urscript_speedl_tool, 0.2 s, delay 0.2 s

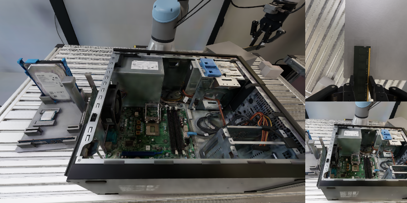R 507 264 611, 0 100 1, -46 -1 89, 30. Camera 385, 5 75 65, 100 -7 0

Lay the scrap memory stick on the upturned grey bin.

speedl(in_tool([0.002, 0.017, 0.057, 0.01, -0.01, 0.00]), a=5)
rq_move(253)
